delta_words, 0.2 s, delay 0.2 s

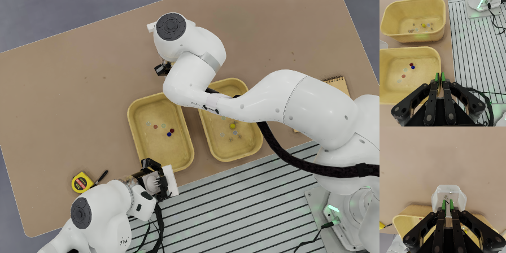R -43 1187 335, 0 100 -1, 88 0 47, 9. L -72 1188 16, 52 81 27, 30 12 -95, 5. Camera 1251, 0 99 13, 100 0 0

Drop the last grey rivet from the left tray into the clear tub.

R right 1 up 2 tipaway 0 close 4 L right 0 close 5
